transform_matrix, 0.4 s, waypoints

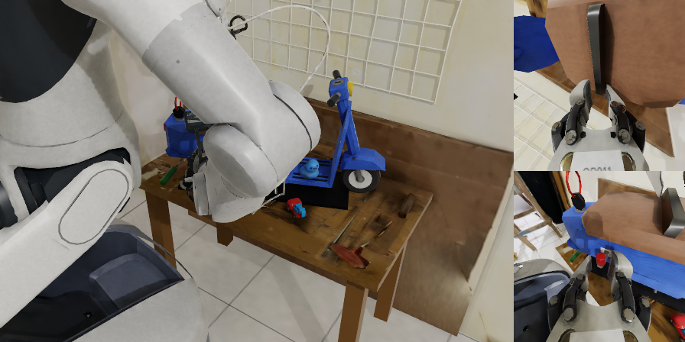R 287 -7 134, 46 87 -21, 89 -47 0, 29. L 431 25 204, 26 -33 -91, -55 72 -42, 24. Camera -219 -780 684, 54 64 -55, 76 -65 0
right matrix: 0.096 0.885 0.455 0.287 0.186 -0.465 0.865 -0.007 0.978 0.002 -0.209 0.134; gripper: 0.029
left matrix: -0.794 -0.551 0.259 0.431 -0.609 0.723 -0.328 0.025 -0.006 -0.418 -0.909 0.204; gripper: 0.024

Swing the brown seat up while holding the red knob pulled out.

right matrix: 0.093 0.884 0.459 0.289 0.183 -0.468 0.865 -0.008 0.979 0.004 -0.205 0.136; gripper: 0.004
left matrix: -0.793 -0.551 0.259 0.431 -0.609 0.722 -0.328 0.025 -0.006 -0.418 -0.908 0.203; gripper: 0.000
